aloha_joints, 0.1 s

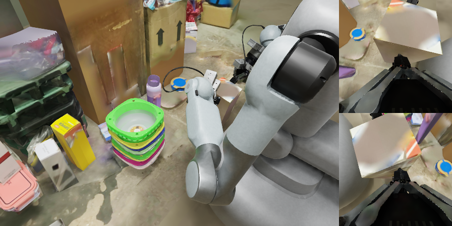R joints -86 32 25 106 13 -11 -46, 298 -236 235, 25 60 -76, 92 -38 0, 0. L joints 51 -65 17 -106 9 42 45, 299 -105 237, 9 -65 -76, -99 -15 0, 0. Camera -55 651 1053, 42 -51 -74, -77 -64 0
[0.885, -1.129, 0.296, -1.851, 0.159, 0.724, 0.777, 0.00, -1.507, 0.555, 0.439, 1.850, 0.225, -0.186, -0.807, 0.00]

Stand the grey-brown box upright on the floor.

[0.886, -1.135, 0.295, -1.860, 0.154, 0.717, 0.777, 0.00, -1.505, 0.559, 0.439, 1.859, 0.233, -0.177, -0.813, 0.00]
